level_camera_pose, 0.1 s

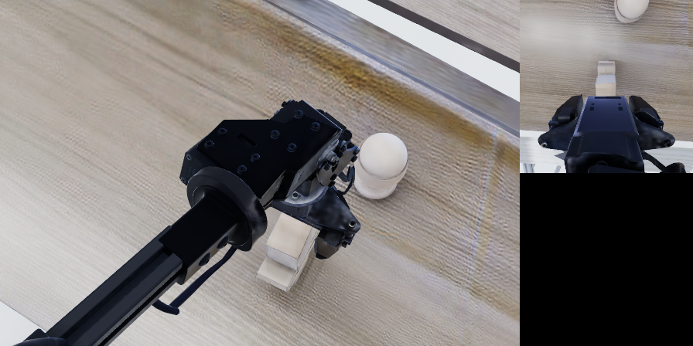R 24 611 209, -1 100 0, 89 1 -46, 55. Camera 750, 0 93 38, 100 0 0
R506653302499600500589501454055

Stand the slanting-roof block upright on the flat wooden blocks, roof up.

R506651302500600501589500454056
